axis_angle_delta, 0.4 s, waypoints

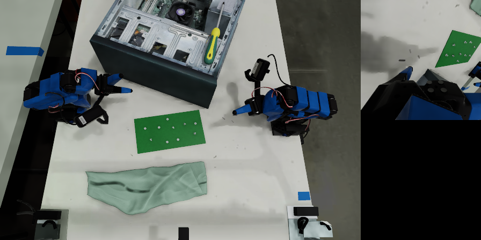R 0 -167 46, 1 61 -79, -46 71 54, 114. L 31 139 94, 17 -84 -51, 12 53 -84, 114. Camera -266 5 678, 34 -2 -94, 5 -100 4

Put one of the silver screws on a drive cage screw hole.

right position: 0.2 0.2 1.5; rotation: -1.00 0.03 0.01 1.2; gripper: 6.1
left position: -0.1 -0.6 -0.2; rotation: 0.73 0.13 -0.67 1.1; gripper: 6.2
